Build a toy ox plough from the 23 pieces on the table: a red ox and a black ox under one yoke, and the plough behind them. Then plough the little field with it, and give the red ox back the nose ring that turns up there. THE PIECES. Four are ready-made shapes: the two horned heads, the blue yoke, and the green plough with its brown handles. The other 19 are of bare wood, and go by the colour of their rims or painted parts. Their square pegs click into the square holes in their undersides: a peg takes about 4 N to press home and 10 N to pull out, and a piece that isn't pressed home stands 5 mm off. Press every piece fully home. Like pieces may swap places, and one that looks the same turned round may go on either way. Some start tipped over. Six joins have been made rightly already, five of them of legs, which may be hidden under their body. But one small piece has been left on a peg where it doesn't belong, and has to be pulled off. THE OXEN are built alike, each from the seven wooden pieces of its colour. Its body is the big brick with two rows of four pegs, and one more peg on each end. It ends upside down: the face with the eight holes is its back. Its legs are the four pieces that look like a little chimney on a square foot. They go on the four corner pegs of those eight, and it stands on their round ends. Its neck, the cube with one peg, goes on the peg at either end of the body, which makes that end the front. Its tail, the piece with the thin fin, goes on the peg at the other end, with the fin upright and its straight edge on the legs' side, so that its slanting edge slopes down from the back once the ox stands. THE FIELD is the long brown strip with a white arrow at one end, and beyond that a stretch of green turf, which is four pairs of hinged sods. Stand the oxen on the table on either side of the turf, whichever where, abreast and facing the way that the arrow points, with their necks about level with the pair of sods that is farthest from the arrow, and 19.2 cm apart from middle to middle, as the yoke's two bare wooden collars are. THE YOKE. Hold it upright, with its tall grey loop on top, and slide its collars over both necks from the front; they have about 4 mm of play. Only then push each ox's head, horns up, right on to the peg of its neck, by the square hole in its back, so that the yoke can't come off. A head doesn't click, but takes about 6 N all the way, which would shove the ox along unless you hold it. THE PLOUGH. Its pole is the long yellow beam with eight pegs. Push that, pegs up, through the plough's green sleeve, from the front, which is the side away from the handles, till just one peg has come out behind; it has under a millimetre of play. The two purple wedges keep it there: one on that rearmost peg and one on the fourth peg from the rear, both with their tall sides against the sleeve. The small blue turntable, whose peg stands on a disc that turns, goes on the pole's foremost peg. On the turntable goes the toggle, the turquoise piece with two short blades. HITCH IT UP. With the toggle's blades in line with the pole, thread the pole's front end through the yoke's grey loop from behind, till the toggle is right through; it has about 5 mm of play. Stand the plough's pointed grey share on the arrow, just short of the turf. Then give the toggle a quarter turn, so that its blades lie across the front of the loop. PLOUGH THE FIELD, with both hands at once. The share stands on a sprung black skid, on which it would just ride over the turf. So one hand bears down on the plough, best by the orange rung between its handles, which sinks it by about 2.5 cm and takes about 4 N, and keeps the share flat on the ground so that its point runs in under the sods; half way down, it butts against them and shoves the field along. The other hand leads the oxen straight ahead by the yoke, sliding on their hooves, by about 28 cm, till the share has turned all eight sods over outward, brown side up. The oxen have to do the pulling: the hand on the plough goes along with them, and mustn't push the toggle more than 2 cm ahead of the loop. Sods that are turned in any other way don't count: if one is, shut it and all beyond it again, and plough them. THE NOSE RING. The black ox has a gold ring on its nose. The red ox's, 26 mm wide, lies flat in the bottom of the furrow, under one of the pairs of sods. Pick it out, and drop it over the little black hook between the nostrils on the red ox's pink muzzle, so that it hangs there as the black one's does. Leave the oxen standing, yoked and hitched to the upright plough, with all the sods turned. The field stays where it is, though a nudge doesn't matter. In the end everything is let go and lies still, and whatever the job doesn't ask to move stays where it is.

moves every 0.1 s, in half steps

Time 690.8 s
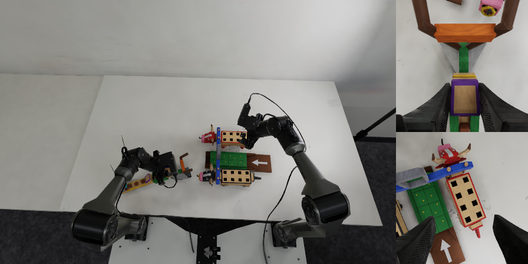C561 R544700361470589534537478590070 L466727328539592510526499403031

L492522491491500508490
L490524485491502508490
L490526482489502506490
L488528479488502507490
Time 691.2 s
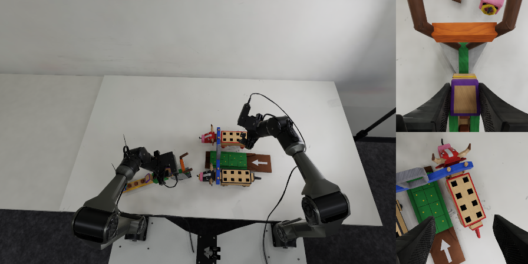C561 R544700361470589534537478590070 L466727328538592509526499403031

L487530475488502507490
L488528476482504510490
L488528476478506511490
L489526478485504504490
L487526475494502499490
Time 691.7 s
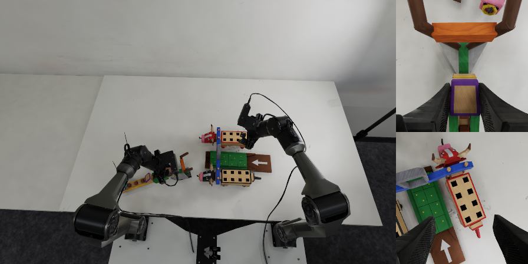C561 R544700361470589534537478590070 L466727329538592507526497403031

L485526473502500499490
L487528475504498499490
L490522482
L491516489497498505490
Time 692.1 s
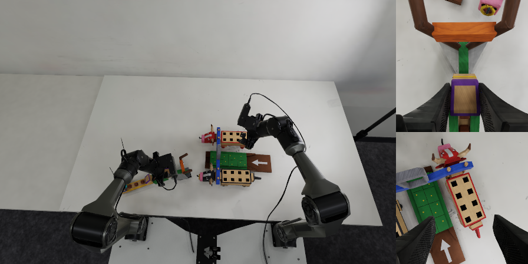C561 R544700361470589534537478590070 L466727328540591512526501403031

L493510495492500506490
L494504499495500507490
L494500505495502507490
L495498507496502508490
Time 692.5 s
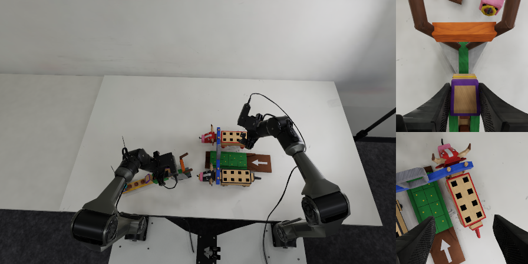C561 R544700361470589534537478590070 L466727328539592510526500404031

L493498504497502505490
L491496502
L491496502
L491496502501500502490
L491496502
L491496502
L491496502
L493496501
L493496501
L493496501
L493496501
L493496501
L493496501
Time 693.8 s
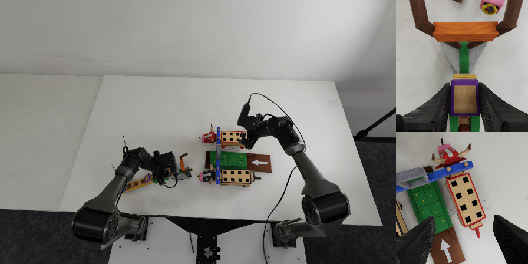C561 R544700361470589534537478590071 L466727328538592509526499404031

L494496502
L496496501
L497496503
L497496503
L497496503
L497496503
L498496501
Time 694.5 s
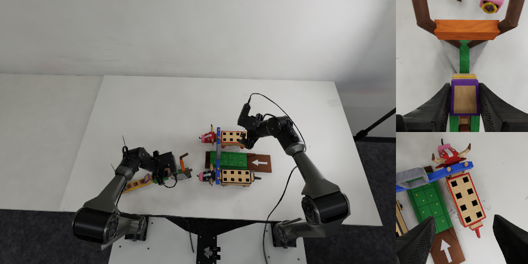C561 R544700361470589534537478590071 L466727328538592509526499403031

L498496501
L500496503
hold
hold
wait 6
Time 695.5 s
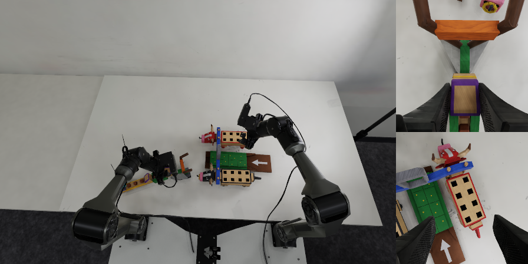C561 R544700361470589534537478590071 L465727328538592509526499403031

L500500500500500500530
L500500500500500500530
L500500500500500500524
L500502497500500500505
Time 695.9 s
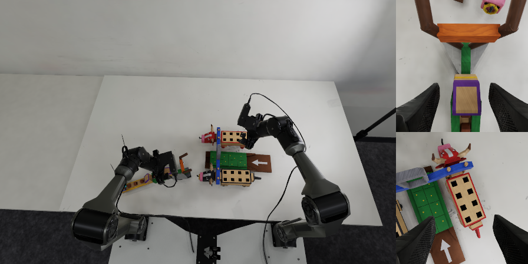C561 R544700361470589534537478590071 L465726329538592510526500403060

L500504497
L500504497
L499504496
L499504496
L500506497
L500506497
L499506496
L499506496
L499506496
L499506496
L499506496
L500506497
L500506497
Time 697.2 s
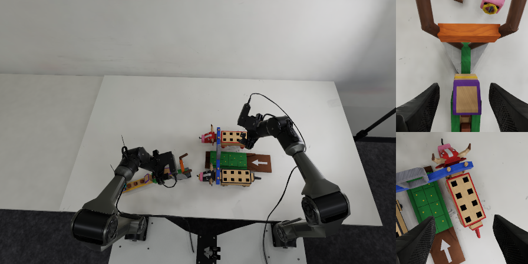C561 R544700361470589534537478590071 L465726329538592510526500403060

L499504498
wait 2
L489476499
L478452495
L460440499503490503500
L449444504507484505500
